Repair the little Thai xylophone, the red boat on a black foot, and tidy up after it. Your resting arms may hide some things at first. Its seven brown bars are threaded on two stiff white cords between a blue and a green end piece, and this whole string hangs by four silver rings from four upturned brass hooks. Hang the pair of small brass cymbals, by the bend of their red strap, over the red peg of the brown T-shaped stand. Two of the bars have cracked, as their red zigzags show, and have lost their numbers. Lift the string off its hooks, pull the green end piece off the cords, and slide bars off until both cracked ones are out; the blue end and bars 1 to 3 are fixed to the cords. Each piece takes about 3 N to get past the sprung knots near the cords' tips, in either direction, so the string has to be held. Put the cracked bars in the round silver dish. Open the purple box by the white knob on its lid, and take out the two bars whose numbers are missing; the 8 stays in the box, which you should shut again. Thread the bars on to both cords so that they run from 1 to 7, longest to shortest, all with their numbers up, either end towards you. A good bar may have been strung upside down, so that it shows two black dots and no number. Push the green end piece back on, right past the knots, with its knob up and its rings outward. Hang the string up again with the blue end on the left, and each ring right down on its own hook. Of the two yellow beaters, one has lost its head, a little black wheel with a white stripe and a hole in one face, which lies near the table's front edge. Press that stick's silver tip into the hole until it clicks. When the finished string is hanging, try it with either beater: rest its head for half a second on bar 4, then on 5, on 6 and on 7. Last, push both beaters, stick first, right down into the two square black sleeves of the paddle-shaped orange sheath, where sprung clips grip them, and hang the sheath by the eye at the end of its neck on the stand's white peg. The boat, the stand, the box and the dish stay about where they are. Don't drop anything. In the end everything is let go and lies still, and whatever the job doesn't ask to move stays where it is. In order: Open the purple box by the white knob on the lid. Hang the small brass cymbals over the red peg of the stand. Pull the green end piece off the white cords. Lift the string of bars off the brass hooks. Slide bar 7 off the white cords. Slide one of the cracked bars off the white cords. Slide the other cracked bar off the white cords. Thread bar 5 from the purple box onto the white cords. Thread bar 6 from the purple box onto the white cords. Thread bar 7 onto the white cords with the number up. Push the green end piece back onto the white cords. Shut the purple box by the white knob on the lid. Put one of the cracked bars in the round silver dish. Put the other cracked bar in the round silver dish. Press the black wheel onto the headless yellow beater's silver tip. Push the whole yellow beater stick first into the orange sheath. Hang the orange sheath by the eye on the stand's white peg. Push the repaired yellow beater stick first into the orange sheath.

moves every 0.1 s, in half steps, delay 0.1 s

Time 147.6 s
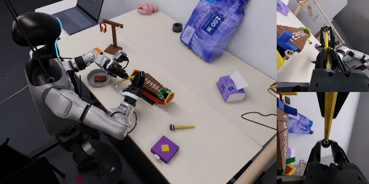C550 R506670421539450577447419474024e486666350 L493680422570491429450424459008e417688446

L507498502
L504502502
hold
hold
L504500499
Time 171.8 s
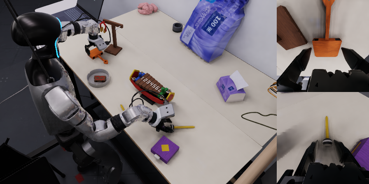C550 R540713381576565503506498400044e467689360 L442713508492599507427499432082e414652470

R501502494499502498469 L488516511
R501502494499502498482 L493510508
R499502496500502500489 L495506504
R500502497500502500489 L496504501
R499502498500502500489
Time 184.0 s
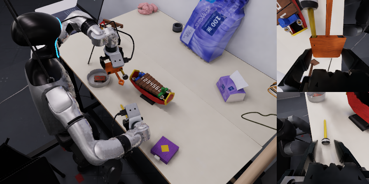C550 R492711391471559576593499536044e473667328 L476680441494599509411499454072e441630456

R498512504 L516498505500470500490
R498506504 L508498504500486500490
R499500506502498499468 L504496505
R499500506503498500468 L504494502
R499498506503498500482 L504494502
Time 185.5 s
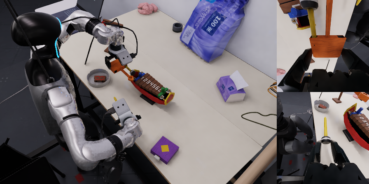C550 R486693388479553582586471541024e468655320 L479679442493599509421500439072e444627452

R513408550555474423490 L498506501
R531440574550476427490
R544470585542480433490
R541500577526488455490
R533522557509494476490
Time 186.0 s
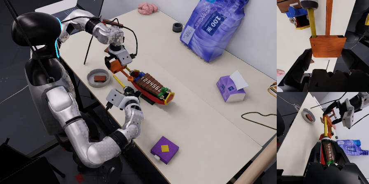C550 R491675404484525595547417530024e471664324 L478680443492599508421499438072e444626452

R521522527500500490490
R510514510 Le498488494
R502508499 Le499490496
hold
hold
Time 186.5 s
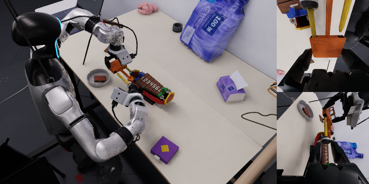C550 R494678409484524596539413529024e475669331 L478680442492599508421499438072e444625451

hold
hold
R495500504501498502490
R490502507504496502490
R492502506
R498500504
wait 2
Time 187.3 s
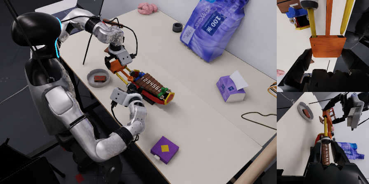C550 R493679410483523596541413528024e474670331 L478680442492599508421499438072e444625451

R495498506
R491498512
R482498523
R476498531
R469498539
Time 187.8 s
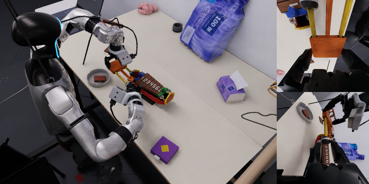C550 R492679413483522596541413528024e474671332 L478680442492599508421499438072e444625451

R467498543
R469500541
R468500537
R476500528
R480500520
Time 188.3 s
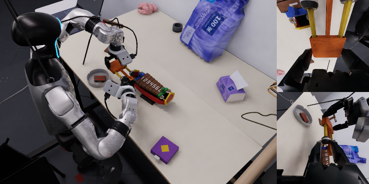C550 R486679421483522596541413528024e475674335 L478680442492599508421499438072e444625451

R488498511
R489498506
R488496504 L502498496
R488496504 L502498496
R488496504 L500498497
R488496504
R488496504
R490498503 L502498496
R490498503 L502500496
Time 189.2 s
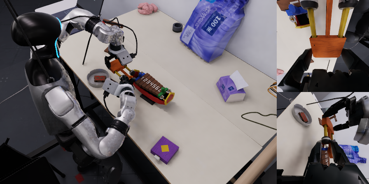C550 R485679423485523596541413528024e475675336 L478680443492599508422499437072e444625451

R490498503 L502500496
R490496503 L502498496
R490496503 L502498496
R490496503 L502498496
R490496503 L502500496
R490498503 L502500496
R490496503 L502498496
R490496503 L502498496
R490496503501496502514 L502500496
R490498503501496502514 L502500496
R493498500501498502509
R506502498 L498500507
R506502498 L498502507
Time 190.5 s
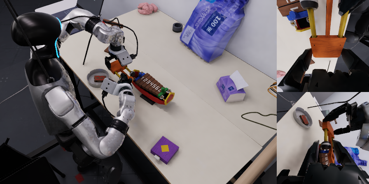C550 R483679423482522596540413528036e475675337 L479680442493599507420499440072e444625451

R506502498 L496502505
R504500499 L498502504
R505498484 L497502502
R507494470
R508486454
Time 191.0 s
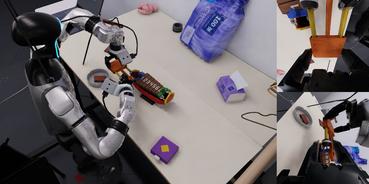C550 R484679421483523596541413528036e474674335 L479680442492599508421499439072e444625451

R507480450
R506480455
R505482466
R504488482 L483504530
R504496492 L464506562
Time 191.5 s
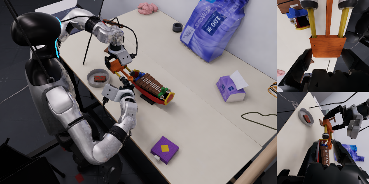C550 R485676412483523596541413528036e472670329 L478680443492599508421499438072e441625453

L456516584481510482490
L458524587465522464490
L471524572450528440490
L492516546445532427490
L507508535446516415490
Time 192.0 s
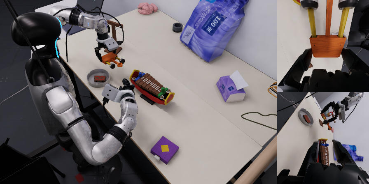C550 R486676412482522596541413528036e472669328 L466686463513598483420501440072e416631467

L516500531447502410490
L519492536455476411490
L522488539462456413490
L519488541469436426490
L517490545473424435490
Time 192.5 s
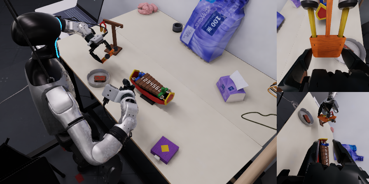C550 R486676412483522596541413528036e472669328 L465692472568564463438521424072e398639468

L511490544479414446490
L507496540479410453490
L505498539479408463490
L502502539480406470490
L499504538482404476490
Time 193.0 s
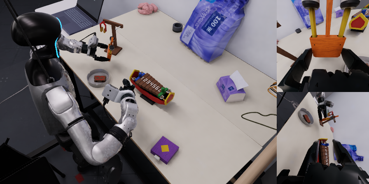C550 R486676412483522596541413528036e472669328 L466692482594531514508521403072e396644468

L495508536482402479490
L495508539482402483490
L491508542482402486490e548566501
L492504539484418489490e542554496
L494498535488434491490
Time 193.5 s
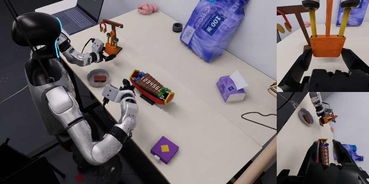C550 R486676412483522596541413528036e472669328 L466695490565526572573505432072e404655469

L496492525496462495490
L496494511498484497490
L498496504
L502496499
L502496499
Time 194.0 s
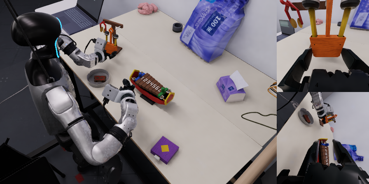C550 R486676412483522596541413528036e472669328 L465695493547527584587502451072e409659468

L502496499
hold
hold
hold
hold
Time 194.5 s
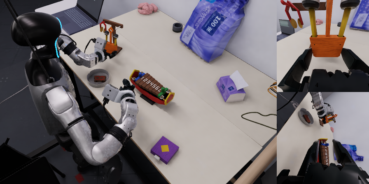C550 R486676412483522596541413528036e472669328 L465695493547526584587500451072e409659468

L505506506
L509510516
L515516526
L516520531
L515518529
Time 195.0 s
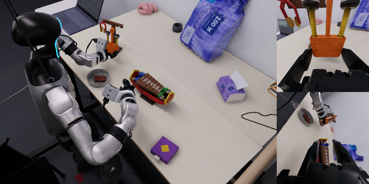C550 R486676412483522596541413528036e472669328 L467697496548527583587500450072e410660468

L511512524
L506506515
L503502508
L502498503
hold
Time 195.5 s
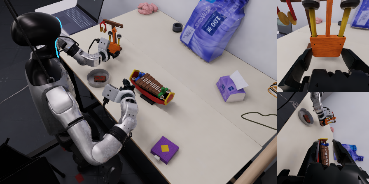C550 R486676412483522596541413528036e472669328 L469699499548527583587500450072e411662468

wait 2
L506500508
L510502513
L510502520
L512502523
L515504526
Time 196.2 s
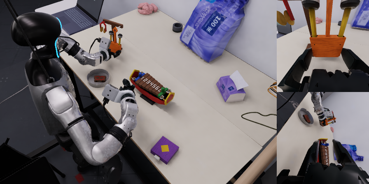C550 R486676412483522596541413528036e472669328 L470700501548527583587500450072e412662468

L516506528
L512506526
L510506520
L507502512
L505500506
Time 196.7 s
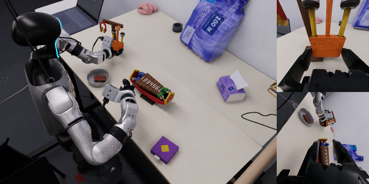C550 R486676412483522596541413528036e472669328 L473701506548527584587500450072e414663467

hold
hold
hold
L504500505505498496490
L504500509509498496490
L505500514512500493490
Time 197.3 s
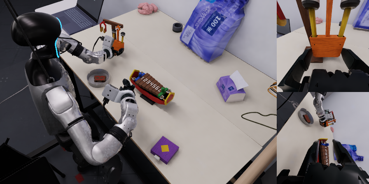C550 R486676412483522596541413528036e472669328 L474701507548526584587499451072e415664467

L505502516515500494490
L502502516515500494490
L500502513512500496490
L498502507509500498490
L497500502
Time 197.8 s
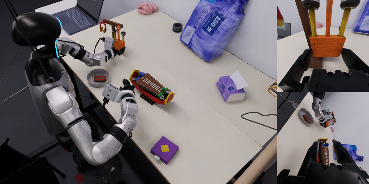C550 R486676412483522596541413528036e472669328 L475701510548516586587499451072e418668465

hold
L496502501
L496502501501502502514
L496502501501502502511
L498502501501500502508
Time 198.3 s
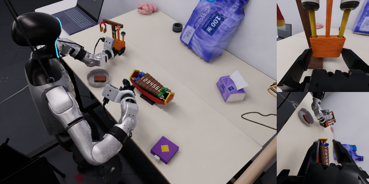C550 R486676412483522596541413528036e472669328 L475701510548515586587499451077e418668464

L499504498
hold
hold
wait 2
L492498486
L484496472
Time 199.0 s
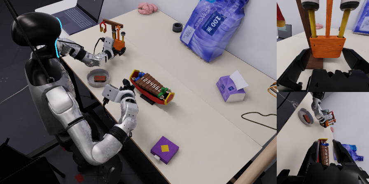C550 R486676412483522596541413528036e472669328 L474701510548514587587500452081e417668464

L479492453
L475490444
L473488438
L472488436
L477490447
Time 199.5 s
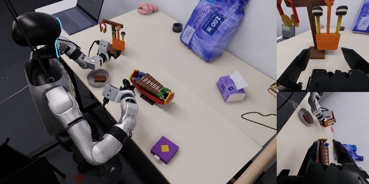C550 R486676412483522596541413528037e472669328 L468699501547514587588501452081e413666466

L483492458
L492496476
L498500487e489506498
L499500496e490506497
L503498498
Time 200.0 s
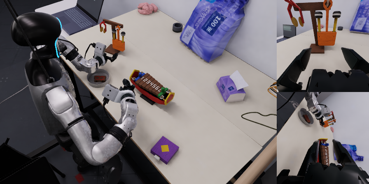C550 R486676412483522596541413528036e472669328 L465698494547514587588501452081e411666466

L506494498
L503498498
L503498498
hold
hold
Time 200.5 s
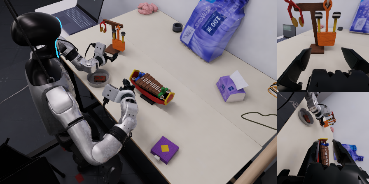C550 R486676412483522596541413528037e472669328 L465698494548514587588500452081e410666466

hold
hold
hold
hold
hold
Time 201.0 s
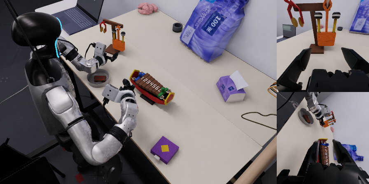C550 R486676412483522596541413528036e472669328 L465698494548514587588500452081e410666466

hold
hold
hold
hold
hold
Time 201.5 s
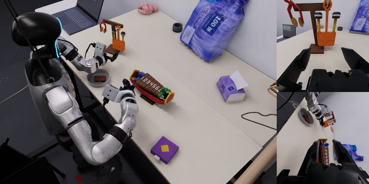C550 R486676412483522596541413528036e472669328 L465698494548514587588500452081e410666466

hold
hold
hold
hold
hold
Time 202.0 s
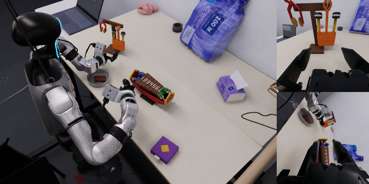C550 R486676412483522596541413528036e472669328 L465698494548514587588500452081e410666466

done
